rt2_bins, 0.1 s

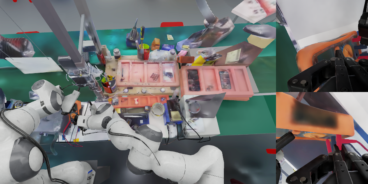R 318 409 64, 14 78 -61, -71 -35 -61, 8. L 396 409 112, -10 -15 -98, -93 36 4, 0. Camera 75 -38 1141, 40 0 -92, -3 -100 -1

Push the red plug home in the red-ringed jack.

0 128 128 128 128 128 128 248 128 128 128 128 128 128 255
